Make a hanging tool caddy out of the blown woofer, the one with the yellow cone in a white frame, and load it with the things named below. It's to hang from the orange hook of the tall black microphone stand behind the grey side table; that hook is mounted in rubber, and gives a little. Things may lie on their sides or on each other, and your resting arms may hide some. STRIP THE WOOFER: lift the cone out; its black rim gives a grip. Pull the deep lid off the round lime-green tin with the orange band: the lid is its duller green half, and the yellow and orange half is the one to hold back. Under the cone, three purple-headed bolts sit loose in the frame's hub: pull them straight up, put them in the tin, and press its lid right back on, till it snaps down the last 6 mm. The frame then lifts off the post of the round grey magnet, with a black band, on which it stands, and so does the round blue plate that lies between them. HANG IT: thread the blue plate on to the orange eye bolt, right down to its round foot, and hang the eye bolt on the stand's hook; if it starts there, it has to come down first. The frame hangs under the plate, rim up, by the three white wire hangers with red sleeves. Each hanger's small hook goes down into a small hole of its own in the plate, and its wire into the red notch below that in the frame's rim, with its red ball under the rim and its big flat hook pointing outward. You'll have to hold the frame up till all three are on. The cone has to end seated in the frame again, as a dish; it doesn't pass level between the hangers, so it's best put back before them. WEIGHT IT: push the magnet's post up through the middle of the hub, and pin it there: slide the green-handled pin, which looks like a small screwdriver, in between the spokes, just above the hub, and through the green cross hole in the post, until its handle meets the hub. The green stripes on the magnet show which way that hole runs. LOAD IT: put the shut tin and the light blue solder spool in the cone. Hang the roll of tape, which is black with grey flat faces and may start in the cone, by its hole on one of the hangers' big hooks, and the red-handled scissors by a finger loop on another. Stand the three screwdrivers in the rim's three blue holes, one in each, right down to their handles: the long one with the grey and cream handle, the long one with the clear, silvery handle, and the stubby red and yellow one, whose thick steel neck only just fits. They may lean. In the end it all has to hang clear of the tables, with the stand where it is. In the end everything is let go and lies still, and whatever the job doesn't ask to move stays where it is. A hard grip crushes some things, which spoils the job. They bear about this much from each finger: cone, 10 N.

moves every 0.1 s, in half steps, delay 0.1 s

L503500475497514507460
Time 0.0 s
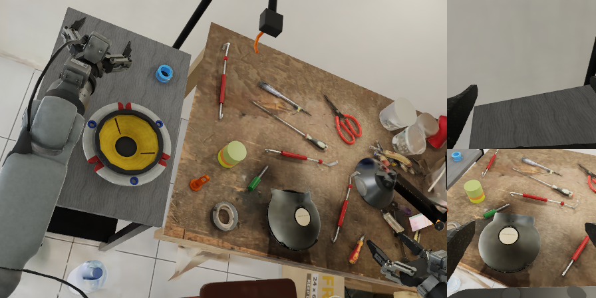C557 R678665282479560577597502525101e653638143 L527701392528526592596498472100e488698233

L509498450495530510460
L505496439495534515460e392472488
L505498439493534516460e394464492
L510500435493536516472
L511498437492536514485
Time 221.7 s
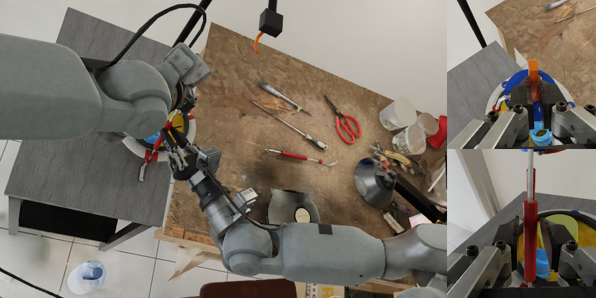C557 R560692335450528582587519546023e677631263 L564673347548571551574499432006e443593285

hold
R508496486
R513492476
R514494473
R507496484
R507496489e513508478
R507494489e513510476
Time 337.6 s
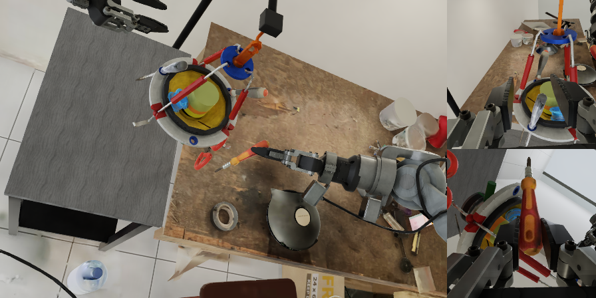C557 R591657313414544526448423463022e684572226 L539632351595529513514500401036e424613262

R456470501525482475490
R459474502525482475490
R459476502525484475490
R460476503528484476490e464452506
R460480503528484476490
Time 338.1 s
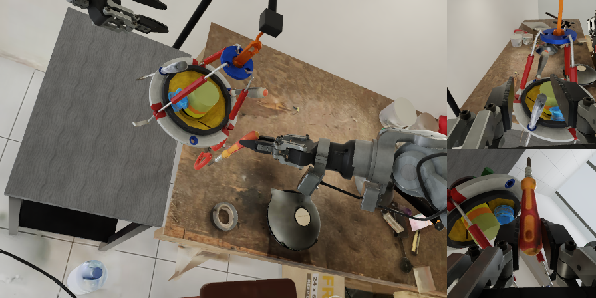C557 R583652315422557526440445441022e677562228 L539632351595529513514500401036e424613262

R464484506527484474490
R465484507528484476490
R465484512528486476490
R467486511528486476490
R470488512527486479490
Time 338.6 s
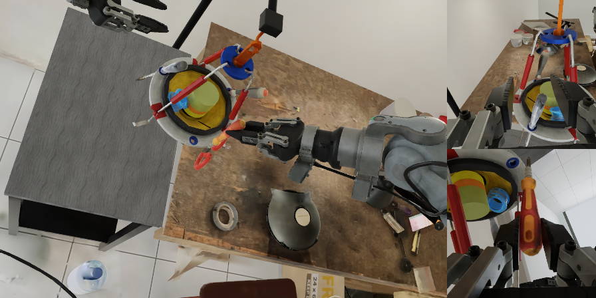C557 R575648318433566532440476423022e668552229 L539632351595529513514500401036e424613262

R481492507516492488490
R483500506514494489490
R485504509516494488490
R485504502511494491490
R493506500504496495490
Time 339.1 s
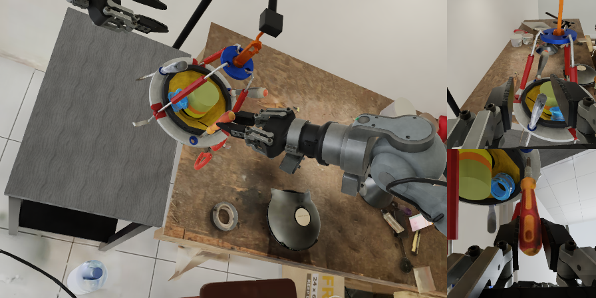C557 R570648320439569539444496417022e663547231 L539632351595529513514500401036e424613262

R495510499
R496512500
R497510499
R497510499
R498510501
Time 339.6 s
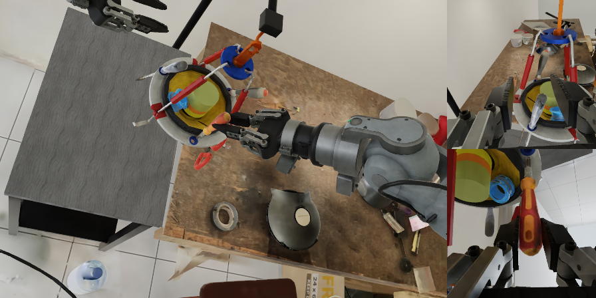C557 R570650320439570539445498417022e662547233 L539632351595529513514500401036e424613262

R497510499
R497506499
hold
hold
hold
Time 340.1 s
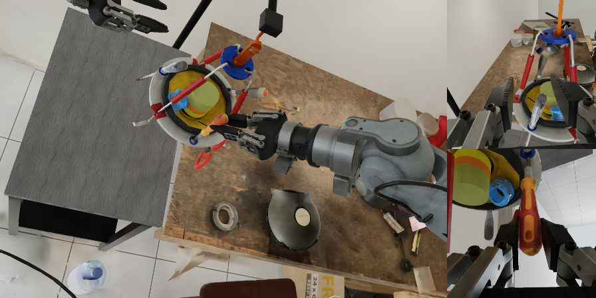C557 R569651320439570538445498417022e661547234 L539632351595529513514500401036e424613262

R498504501501502497490
R498508501501504495490
R496510498
R496512498500502496490
R497516499
R496518498
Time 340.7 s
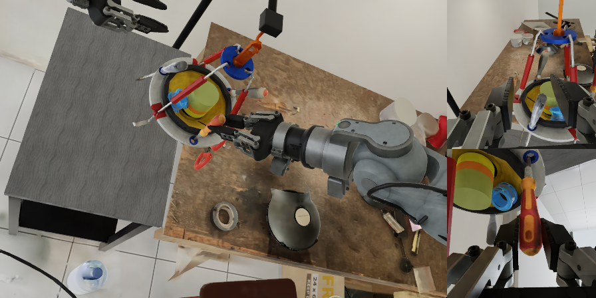C557 R569654321443571541443501418022e659546235 L539632351595529513514500401036e424613262

R499518498
R499518498
R500518500
R499516498
R500516500
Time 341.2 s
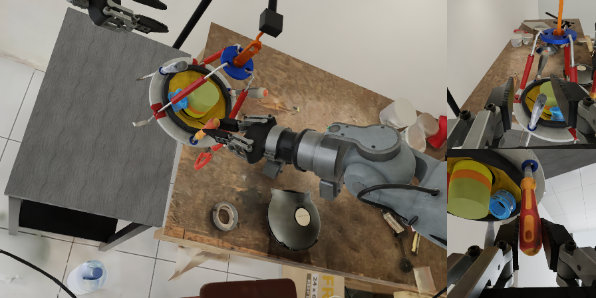C557 R569658321443571540443501418022e659547238 L539632351595529513514500401036e424613262

R500518500
R500520500
R499520498
R501512497498500501515
R501504497498500501515
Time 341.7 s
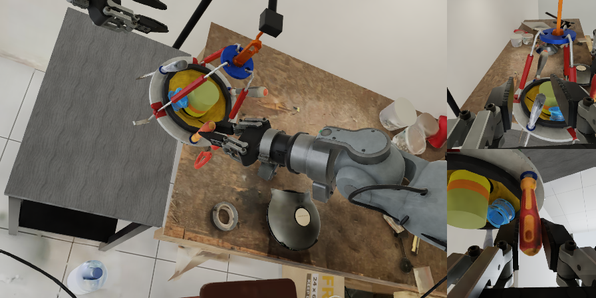C557 R568662321443572540443501418022e658548242 L539632351595529513514500401036e424613262

R500500500500500500512
hold
hold
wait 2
R510488494
R519476489
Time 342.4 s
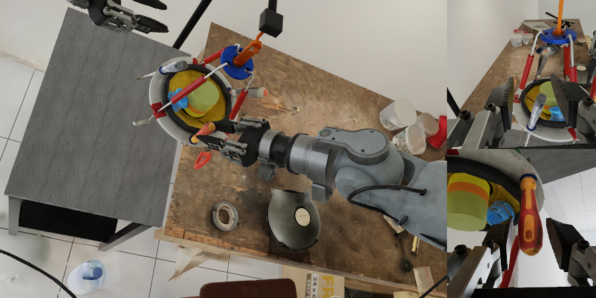C557 R569662320443572540443500418035e659548241 L539632351595529513514500401036e424613262

R524468485
R525464483
R531450479
R535438476
R522458489
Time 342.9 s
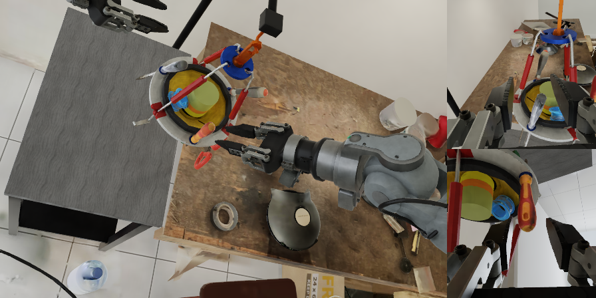C557 R575652316443572539443500418035e663547229 L539632351595529513514500401036e424613262

R506486499
hold
hold
hold
R518492496 L508504471498502504540
R535482493500498500500 L520506444495502508540
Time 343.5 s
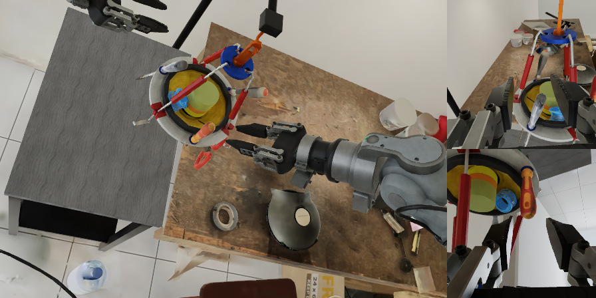C557 R578649315443572540443500418035e665547222 L539632351595529513514500401041e424613262

R542476496 L529504428495504510540
R527484502 L520502453497504507524
R538494512500496500500 L520500455500504504513
R559502516500490500500 L521504445500502507505
R574502525500492500500 L527504430499504510500
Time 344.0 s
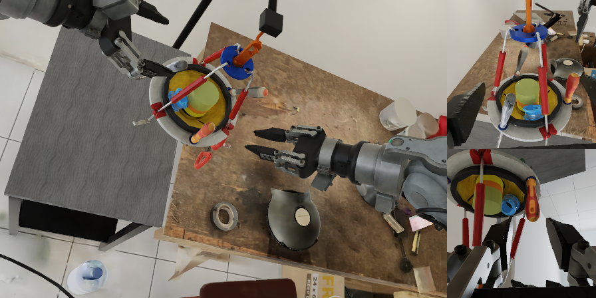C557 R587646314441572537447501415035e669551216 L544634338593536510512497401089e422612257

R548502518 L519500454501504506500
R547500520500496500500 L520502455504504507500
R560504517500490500500 L525506445505504511500
R575504527500494500500 L533506431505508511500
R549502519 L522502456504506507500
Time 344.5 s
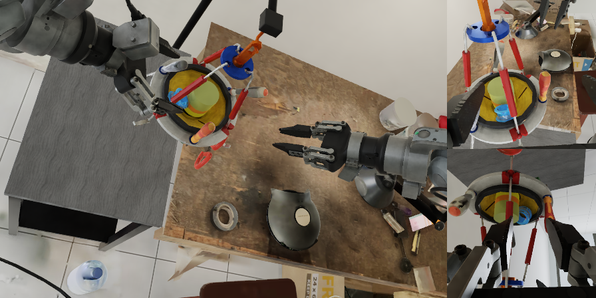C557 R602647318439573532454501411035e673555216 L549636324590543508509499400089e420611252

R548502518500496500500 L524506459507508508500
R559504516500490500500 L535510453511510510500
R576504524500492500500 L545510440512512512500
R551502518 L532506460509508506500
R551504518502496499500 L535508465510510505500
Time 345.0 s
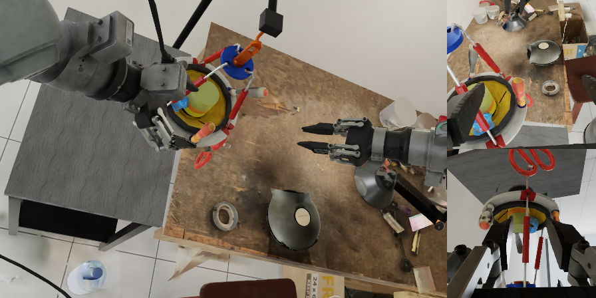C557 R616648322437573528460501408035e675558219 L557638312587550504502506400089e421611254

R560504517502490499500e517524516 L544516464513512511500
R576506524500492500500e516526523 L557520451516516511500
R549500519 L537510468511510507500
R549502519501496497500 L536516471509510506500
R560504517501492497500 L546524472514510508500e522478543
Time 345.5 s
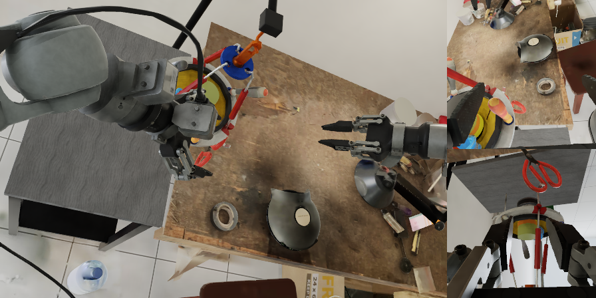C557 R629650325436573523466501406035e678562223 L567642305583556502492516402089e424609261

R576506524499492498500 L555530460515514510500e528474553
R549502519 L533520470511510507500
R522500513 L532526476509508506500
L542540477510508508500
L552548466511510510500
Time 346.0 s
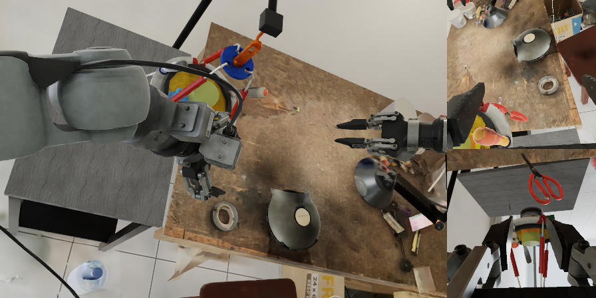C557 R640651328436574520471500404035e678564228 L577648299579561503484526405089e430606271

L530530477506506506500e526478536
L529534478503506505500e527476533
L537546484506504506500
L544556473507506508500
L525536480503504505500
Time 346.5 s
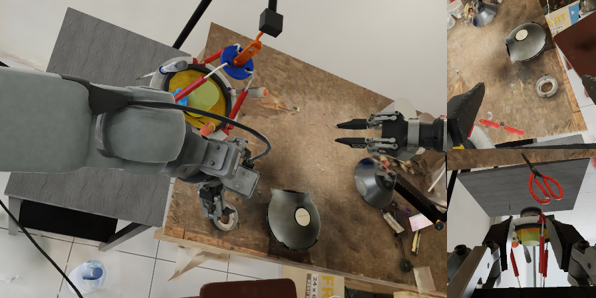C557 R640650328436574520471501404035e678564228 L587659294576565504478532408089e439603283

L523540484498502504500e532486530
L533552492e544486538
L537566487496498505500
L520542490
L518544491492496502500
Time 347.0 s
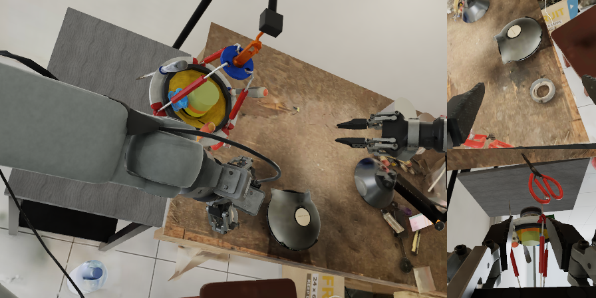C557 R640650328436574520471501404035e678564228 L595670291574567503477530408089e449602293

L527556498492490502500e546502533
L531572493489490505500e557504540
L516546495493496504500
L514546501492492502500
L523558503489488502500
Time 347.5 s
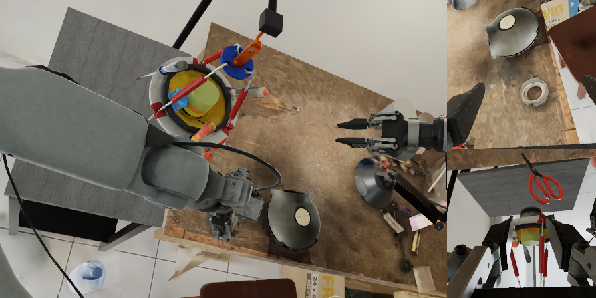C557 R640650328436574520471501404035e678564228 L601682290573568504482524405089e459605300

L528572497488488503500e557522533
L518544499492492502500e544496522
L513548502494492506500
L520558509493486504500
L523574503489484505500
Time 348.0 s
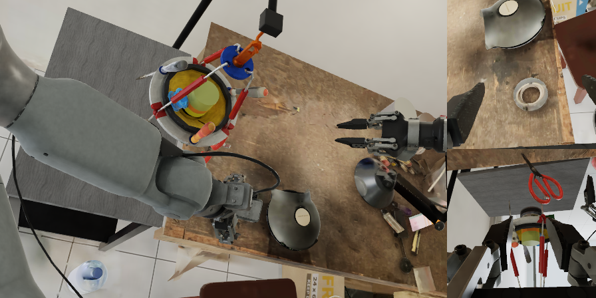C557 R640650328436574520471501404035e678564228 L606695291571570506492517402089e469609306

L513546499493490504500e536516513
L512546504493488504500e535512511
L513554513490484503500
L511564510489484505500
L507544508493488504500
